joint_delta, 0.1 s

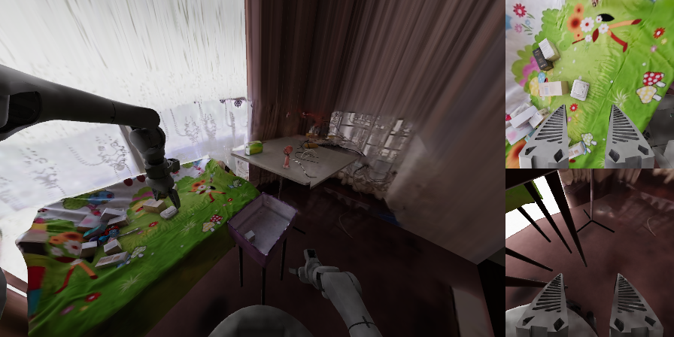R joints -68 1 0 -101 -1 -53 1, 431 -227 -257, 50 1 -87, 0 -100 -1, 119. L joints -76 46 146 -79 -115 67 6, 542 435 130, 11 18 -98, -28 -94 -20, 103. Base. Camera 41 25 598, 87 1 -50, 0 -100 -1

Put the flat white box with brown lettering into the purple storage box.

L416613593508508516504502
